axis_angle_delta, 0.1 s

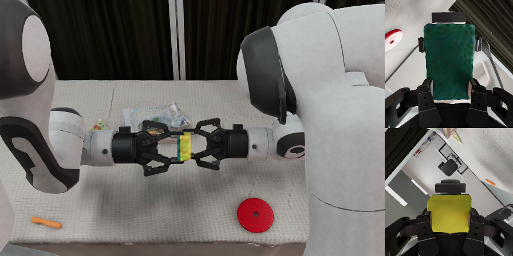R 396 9 152, -4 100 1, -71 -2 -71, 47. L 355 21 191, 5 -100 0, 70 3 72, 47. Camera -112 -25 837, 63 2 -77, 3 -100 0

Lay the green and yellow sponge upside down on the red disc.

right position: -0.1 -0.5 0.1; rotation: -0.80 0.61 0.00 0.8; gripper: 0.7
left position: -0.1 -0.1 0.0; rotation: 0.04 -0.40 -0.92 0.2; gripper: 0.7
